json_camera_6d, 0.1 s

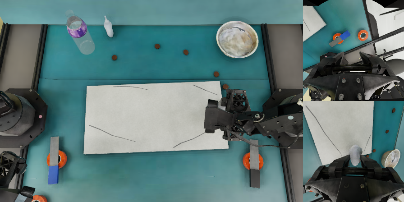R 226 30 754, -22 -12 97, 4 -99 -12, 34. L -364 216 615, 0 30 95, -43 86 -27, 61. Camera 792, -1 -29 -96
{"right": {"position": [0.226, 0.030, 0.754], "rotation": [-0.976, -0.011, -0.219, 0.037, -0.992, -0.118], "gripper": 0.034}, "left": {"position": [-0.364, 0.216, 0.615], "rotation": [0.903, 0.409, -0.130, -0.429, 0.863, -0.267], "gripper": 0.061}}

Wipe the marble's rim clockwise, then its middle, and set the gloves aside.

{"right": {"position": [0.241, 0.038, 0.705], "rotation": [-0.978, -0.035, -0.204, 0.052, -0.996, -0.079], "gripper": 0.000}, "left": {"position": [-0.364, 0.217, 0.615], "rotation": [0.903, 0.409, -0.131, -0.429, 0.863, -0.268], "gripper": 0.061}}
